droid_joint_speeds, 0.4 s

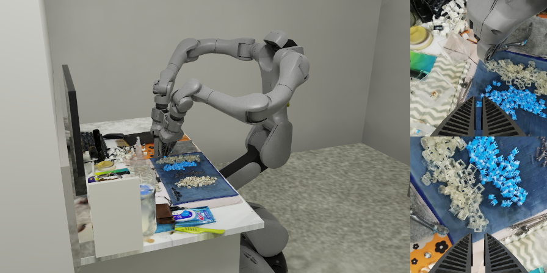R joints 10 -35 -116 -92 -6 2 66, 546 -136 49, 12 -7 -99, 49 87 0, 20. L joints 27 36 60 -101 -20 66 -54, 539 -12 98, 11 -47 -88, -97 -25 1, 10. Camera 969 1680 816, -33 -88 -34, -94 35 0

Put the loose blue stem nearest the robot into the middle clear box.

[0.07, 0.04, -0.11, 0.01, 0.08, -0.01, -0.07, 0.84, -0.34, -0.45, 0.21, 1.15, 0.12, -0.44, -0.16, 0.94]
